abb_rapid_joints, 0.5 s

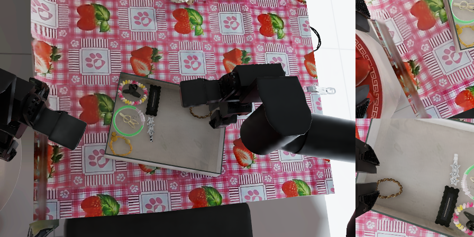R joints -42 -26 81 -107 42 74 82, 340 -81 75, -1 -1 -100, 100 6 -1, 15. L joints -71 77 -107 -120 -15 22 -57, 312 336 104, 0 0 -100, -89 45 0, 82. Camera 154 212 858, 21 -25 -95, -8 -97 23
T_ROB_R: MoveAbsJ [-42.1,-26.1,81.0,-106.6,41.7,74.2,81.6], vmax, fine, tool0;
T_ROB_R: g_MoveTo 15.2;
T_ROB_L: MoveAbsJ [-70.6,76.7,-106.9,-119.7,-14.6,21.9,-56.7], vmax, fine, tool0;
T_ROB_L: g_MoveTo 82.4;

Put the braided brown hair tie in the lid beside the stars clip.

T_ROB_R: MoveAbsJ [-39.9,-26.7,77.8,-106.3,43.2,75.8,82.6], vmax, fine, tool0;
T_ROB_R: g_MoveTo 15.7;
T_ROB_L: g_MoveTo 82.2;
